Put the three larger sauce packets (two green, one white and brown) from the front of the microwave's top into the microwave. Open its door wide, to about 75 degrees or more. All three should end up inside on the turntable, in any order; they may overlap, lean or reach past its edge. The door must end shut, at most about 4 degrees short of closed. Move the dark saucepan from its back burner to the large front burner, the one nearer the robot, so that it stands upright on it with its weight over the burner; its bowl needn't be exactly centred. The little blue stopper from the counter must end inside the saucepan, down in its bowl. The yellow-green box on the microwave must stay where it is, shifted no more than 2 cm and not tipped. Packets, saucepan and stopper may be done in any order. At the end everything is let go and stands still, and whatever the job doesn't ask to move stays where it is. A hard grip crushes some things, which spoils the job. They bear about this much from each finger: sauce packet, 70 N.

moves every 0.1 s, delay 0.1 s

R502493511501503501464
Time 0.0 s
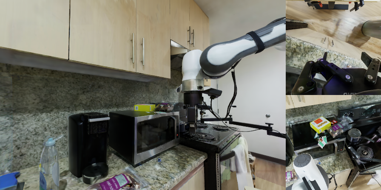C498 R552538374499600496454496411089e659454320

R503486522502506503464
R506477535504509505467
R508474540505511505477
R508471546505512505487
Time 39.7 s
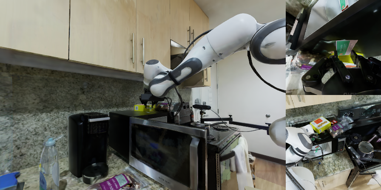C498 R512514458500571570400501499040e597459327

R544505485504504500490
R551505483505504500490
R557508480506504500490
R558512478507504500490
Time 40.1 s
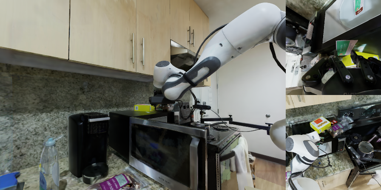C498 R531517453504567574400501504040e603458317

R546530478506500501490
R533545479504495501490
R511557485501490501490
R497557491500488501490
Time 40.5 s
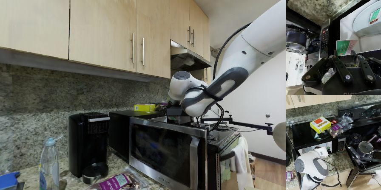C498 R545538443497564577400501496040e602462305

R480557497499488501490
R476557503499488500490
R465548516500488501490
R459541527501489501490
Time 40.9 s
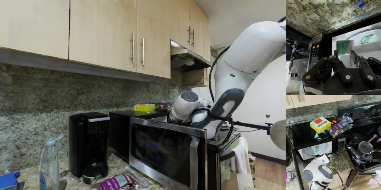C498 R534561445483565574403500477040e589467315

R453528540502491500490
R450522542502493500490
R456515541501495501490
R466515538501496500490
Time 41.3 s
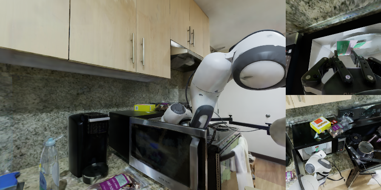C498 R517569459476564573405500469040e576475330

R479512531
R486508526
R494504513500500500520
R498501505500499500520
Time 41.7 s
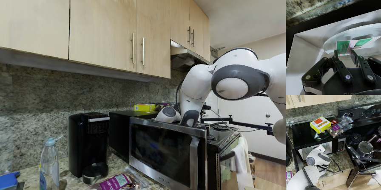C498 R510572469475563573406501467045e572479341

R500501499500499500520
R501501500499500500511
hold
hold
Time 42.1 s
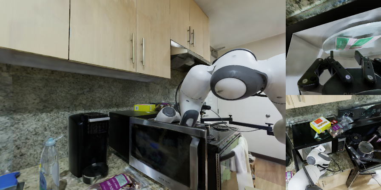C498 R510572469474564573406500467060e572479342

hold
hold
hold
hold
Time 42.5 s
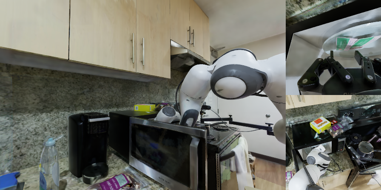C498 R510572469474564573406500466060e572479342

hold
hold
R506494488
R511489477
R526487465498504500500
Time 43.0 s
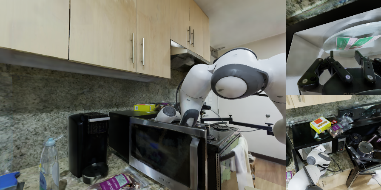C498 R512570465474564573406500466060e575476338

R537488463497507499500
R546487464496508498500
R547485463496509499500
R536472467494512499460
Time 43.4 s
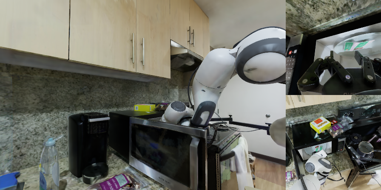C498 R531563450485568572402500479059e588465323

R523459470494513499460
R505446478493514498460
R498444483493513498460
R492443481493512499463
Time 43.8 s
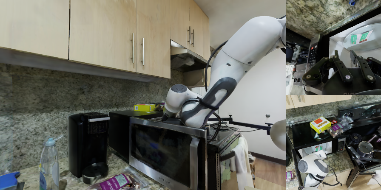C498 R533544442498573568400500496028e603458314

R492447475492511500473e517498484
R491457463492507500483
R489463453492504499493
R490478443492500500500
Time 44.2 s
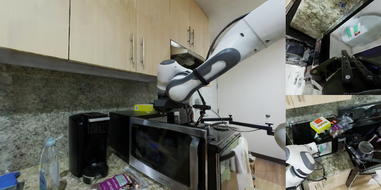C498 R527522424504581559400500507000e613457305

R491488440491497500500
R491497439492495500500
R491499439493494500500
R491500439493494500500
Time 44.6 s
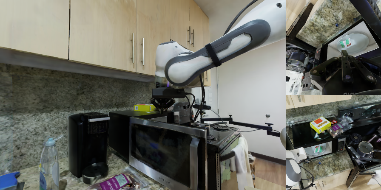C498 R523519401500586551400500500000e620459298

R492500439493494500500
R492502443493494499500
R492503447493494499500
R494517460491495499500
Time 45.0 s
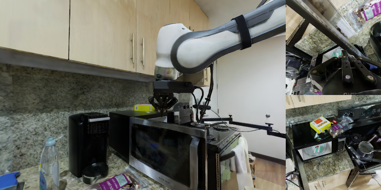C498 R518520374496591541401500490000e628460293

R495528470490495499500
R497533487492496498500
R497527495494497499500
R500514499497499500500
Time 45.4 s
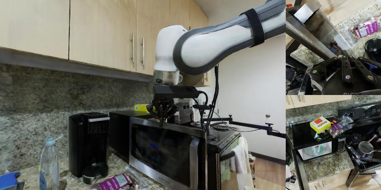C498 R517531369495595532401500485000e629459295

R500505499
R501500499
R502501499
R503502500
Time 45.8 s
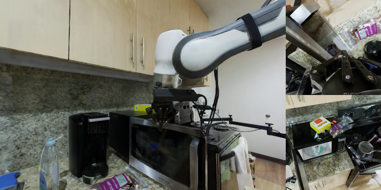C498 R516531368495595532401500484000e629458296

R502502500
R501501499
hold
R508500506
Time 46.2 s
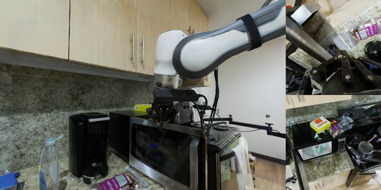C498 R517532368495595531401500484000e629458296

R515500514
R520500519
R518501518
R524500524
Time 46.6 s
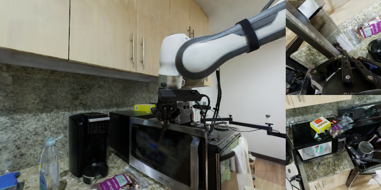C498 R523531375495595531401500485000e631459295

R528500530
R530500540
R529501545
R525501552
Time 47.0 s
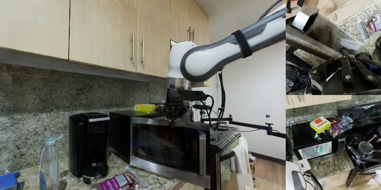C498 R535531391495595531401500485000e632458297

R520501554500501499500
R512501556
R507500558
R500499558
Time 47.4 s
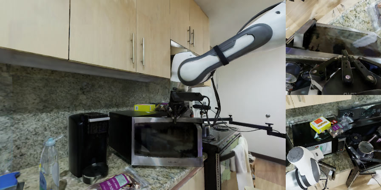C498 R541532417496595531401500486000e626453310

R496499558
R489499554
R485500552
R482500542501501500500
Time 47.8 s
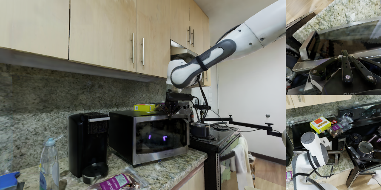C498 R537532439496595531401500486000e621451330

R482499535
R486499524
R489499518
R494499509
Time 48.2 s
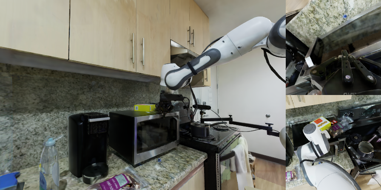C498 R532532448496595531401500487000e619451342

R497499503
hold
hold
hold
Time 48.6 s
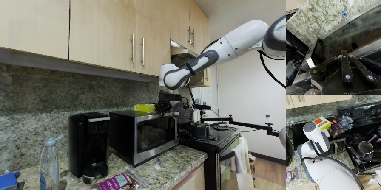C498 R531532449496595531401500487000e619451345

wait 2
R502510492499499500540
R503521484498497500540
R501535476497495500540
R500542475497495500534
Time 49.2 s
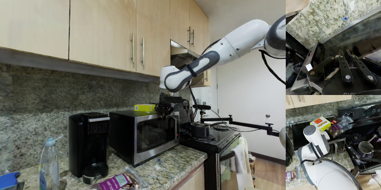C498 R532542441496596528402501482027e619451344

R496550477496494500524
R494555481496493500515
R490558487495493500506
R489557491496494500500
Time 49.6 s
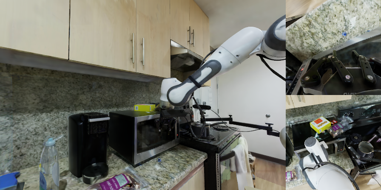C498 R530566433495598521404501472046e618453351

R489549493497495500500
R491543493498495499500
R493531495498496499500
R494524497
